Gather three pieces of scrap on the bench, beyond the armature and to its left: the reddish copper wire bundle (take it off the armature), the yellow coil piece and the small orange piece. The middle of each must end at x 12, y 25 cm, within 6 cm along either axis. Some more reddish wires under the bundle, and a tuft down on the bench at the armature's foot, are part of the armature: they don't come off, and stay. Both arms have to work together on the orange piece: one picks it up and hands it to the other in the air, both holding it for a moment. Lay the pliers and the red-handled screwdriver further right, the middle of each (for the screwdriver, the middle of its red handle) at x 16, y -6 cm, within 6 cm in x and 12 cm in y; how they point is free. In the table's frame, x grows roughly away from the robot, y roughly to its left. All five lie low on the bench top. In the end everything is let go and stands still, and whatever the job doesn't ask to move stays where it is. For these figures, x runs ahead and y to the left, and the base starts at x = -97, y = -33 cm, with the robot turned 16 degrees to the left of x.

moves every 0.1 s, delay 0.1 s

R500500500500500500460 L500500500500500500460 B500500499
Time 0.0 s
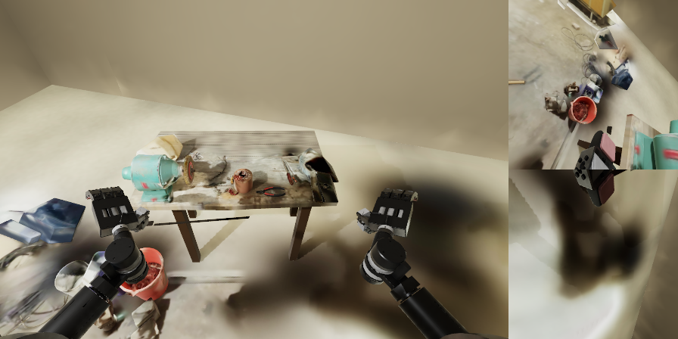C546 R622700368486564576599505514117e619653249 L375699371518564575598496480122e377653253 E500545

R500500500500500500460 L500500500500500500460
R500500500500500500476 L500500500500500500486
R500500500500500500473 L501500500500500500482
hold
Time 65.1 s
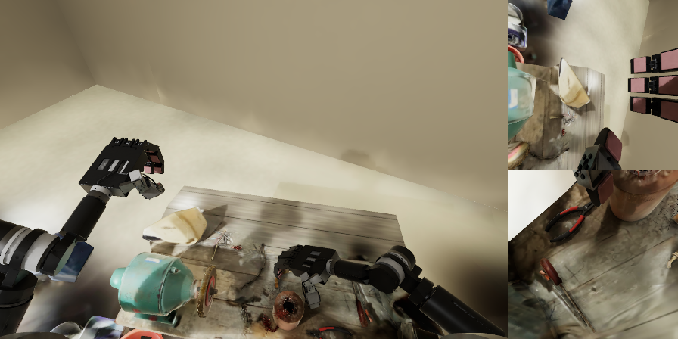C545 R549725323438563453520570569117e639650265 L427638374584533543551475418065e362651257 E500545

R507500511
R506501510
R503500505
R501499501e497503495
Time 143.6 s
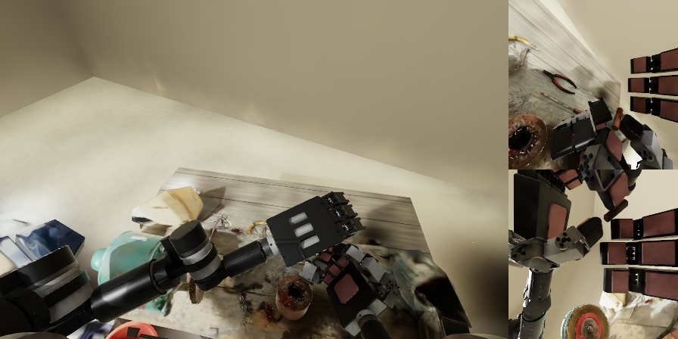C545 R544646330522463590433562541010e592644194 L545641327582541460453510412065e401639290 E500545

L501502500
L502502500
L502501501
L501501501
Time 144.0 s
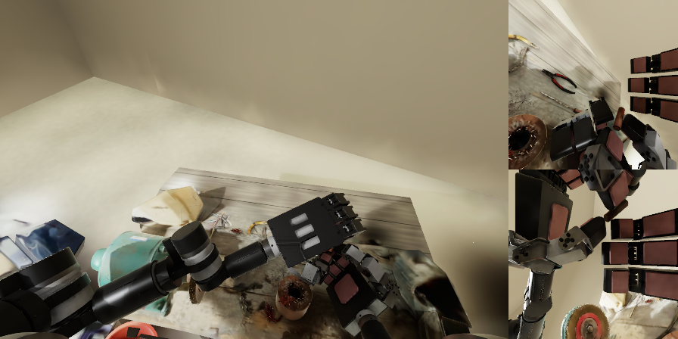C545 R544646330522463590433562541010e592644194 L546642327582541460453509412065e401639289 E500545

L501501501
L501501502500500500491
L501500502500500500491
hold
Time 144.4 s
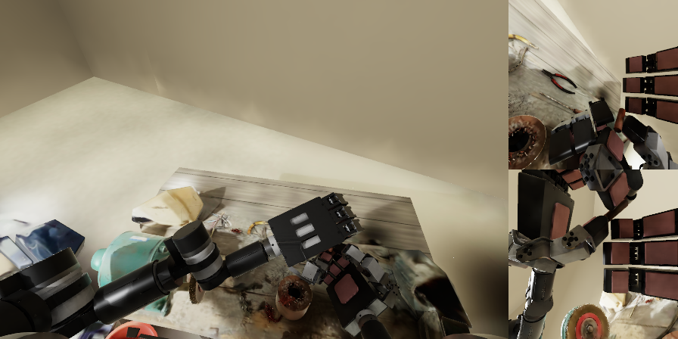C545 R544646330522463590433562541010e592644194 L546642328582541461453510412056e402639289 E500545

L501500501500500500491
L501500501500500500492
L501500500500500500494
L501500500500500500493
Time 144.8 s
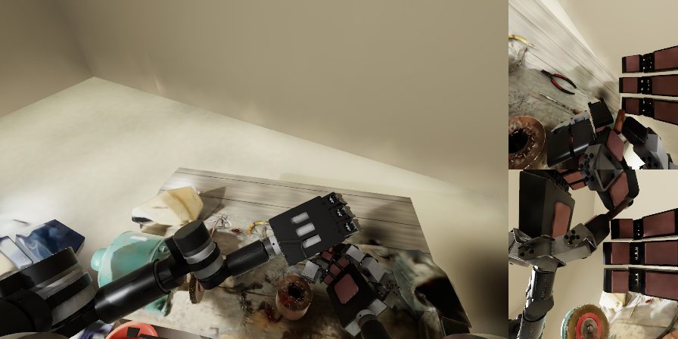C545 R544646330522463590433562541010e592644194 L546642328582541461453510412039e402639289 E500545

hold
hold
L501500502
L501500502
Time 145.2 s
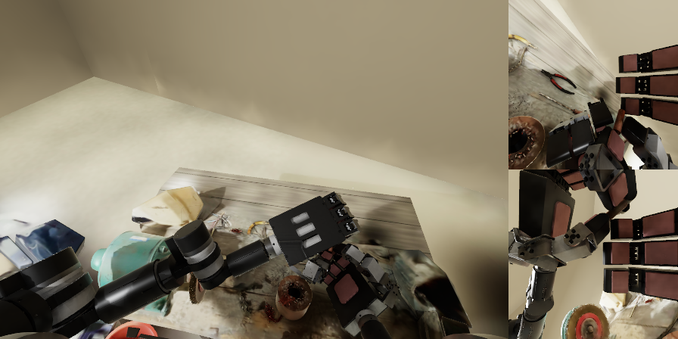C545 R544646330522463590433562541010e592644194 L546642328582541460453509412040e402639289 E500545

L501500502
hold
hold
hold
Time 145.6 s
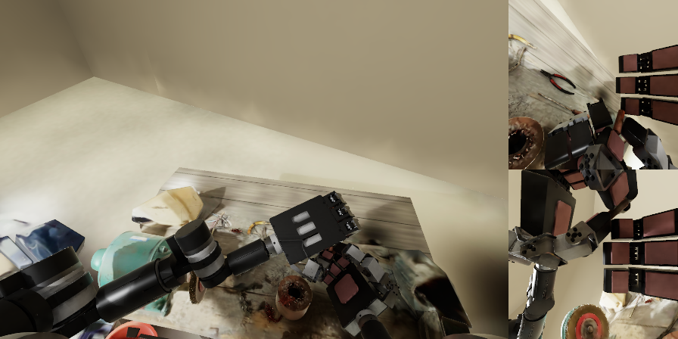C545 R544646330522463590433562541010e592644194 L547642329582541460453509412040e403639290 E500545

hold
R500500500500500500508
R500500500500500500508
R500500500500500500505
hold
L500500500500500500495
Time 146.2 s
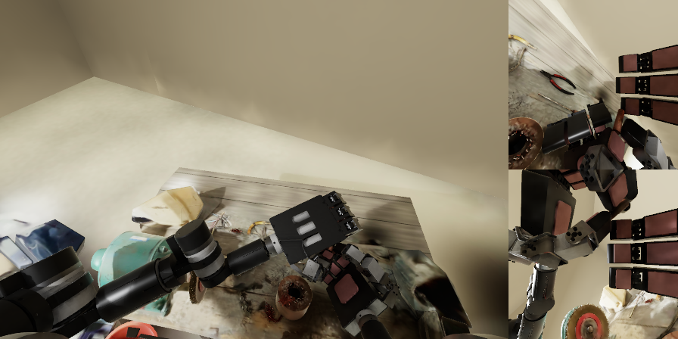C545 R544646330522463590433562541021e592644194 L547642329582541461453510412040e403639290 E500545

L500500500500500500495
R500500500500500500508
R500500500500500500508
R501500500500500500509
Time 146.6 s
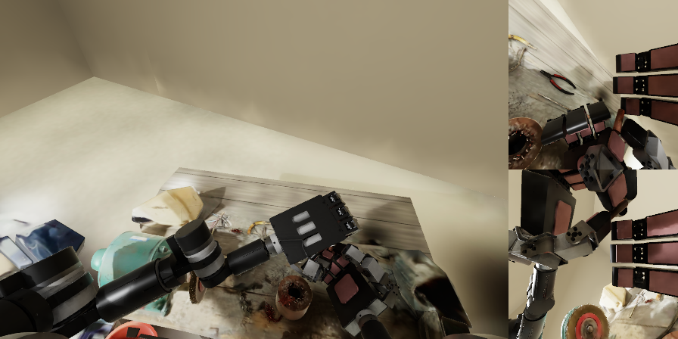C545 R544646330522463590433562541029e592644194 L547642329582541461453510412034e403639290 E500545

R501500500500500500509
R503502498 L500497501
R506503496 L499495501
R509504495 L499495501
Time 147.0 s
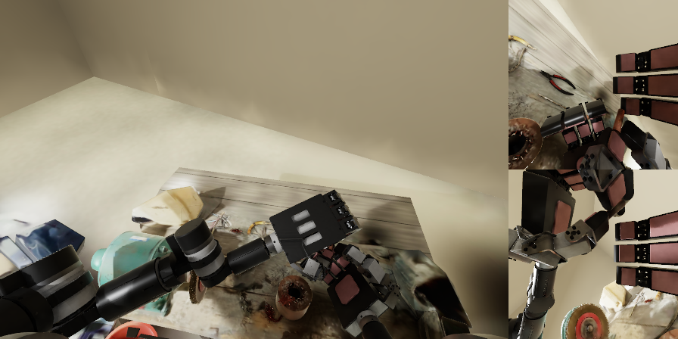C545 R545646329522463590433562541037e593644193 L547641329582541461453510412034e403638291 E500545

R511505494 L499496501
R511506493 L499496501
R511506493 L499496501
R509504495 L499497501
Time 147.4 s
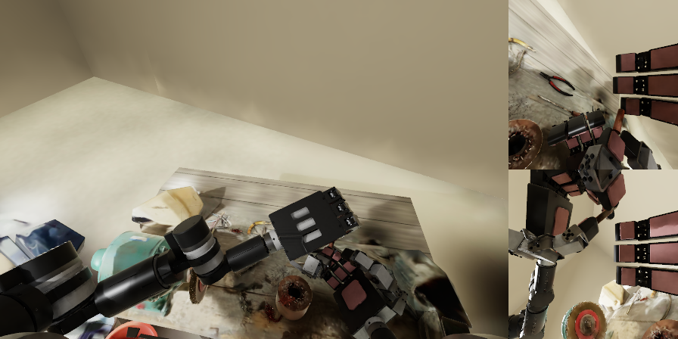C545 R550648326522463590433562541037e598643190 L546639330582541461453510412034e402637292 E500545

R509501496 L499496501
R511499495 L499495501
R511499496 L499496500
R510499497 L499496500
